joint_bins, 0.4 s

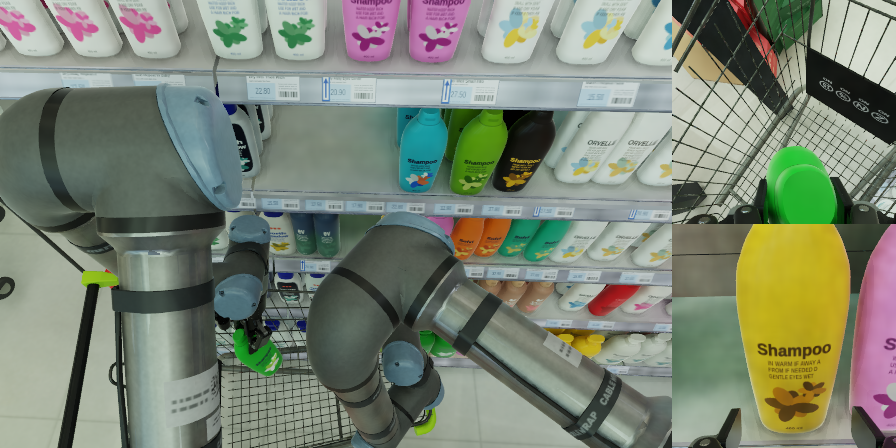R joints -37 -181 -105 72 43 27, 579 -89 -240, 92 0 -38, 0 -100 -1, 77. L joints -86 -143 -121 -29 99 -133, 367 238 -258, -41 13 -91, 67 72 -20, 44. Camera 72 1 749, 52 5 -85, 5 -100 -2

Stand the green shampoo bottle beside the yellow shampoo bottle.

128 128 128 128 128 128 224 126 143 123 110 124 112 14
